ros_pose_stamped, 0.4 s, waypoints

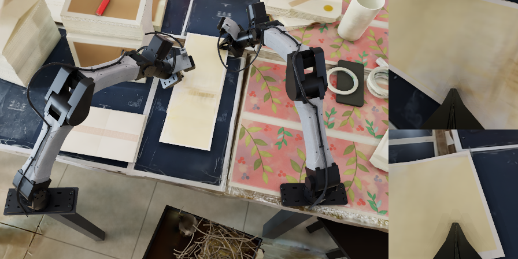R 557 -164 29, 26 70 -66, 94 -34 1, 0. L 437 -11 18, 32 -54 -78, -94 -30 -17, 0. Camera -256 -29 1026, 43 -2 -90, -3 -100 1
right_pose: {position: {x: 0.5575, y: -0.1637, z: 0.0290}, orientation: {x: -0.746, y: -0.524, z: -0.339, w: 0.231}}
right_gripper: {position: 0.0000}
left_pose: {position: {x: 0.4371, y: -0.0107, z: 0.0183}, orientation: {x: 0.745, y: -0.578, z: 0.310, w: 0.124}}
left_gripper: {position: 0.0000}

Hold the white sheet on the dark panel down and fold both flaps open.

right_pose: {position: {x: 0.5396, y: -0.1812, z: 0.1051}, orientation: {x: -0.748, y: -0.524, z: -0.336, w: 0.231}}
right_gripper: {position: 0.0126}
